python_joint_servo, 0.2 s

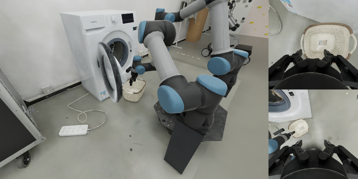R joints -195 -63 90 -122 -88 -6, 674 -280 588, 9 1 -100, -14 -99 -2, 85. L joints -212 -25 82 -154 -82 -51, 701 9 236, 16 6 -99, 33 -94 0, 85. Camera -64 766 948, 56 -57 -60, -71 -70 0
right.servo_j([-3.399, -1.108, 1.579, -2.125, -1.539, -0.110])
right.gripper.move(0.085)
left.servo_j([-3.703, -0.428, 1.430, -2.680, -1.436, -0.888])
left.gripper.move(0.085)

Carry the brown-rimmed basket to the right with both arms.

right.servo_j([-3.357, -0.839, 1.448, -2.282, -1.522, -0.234])
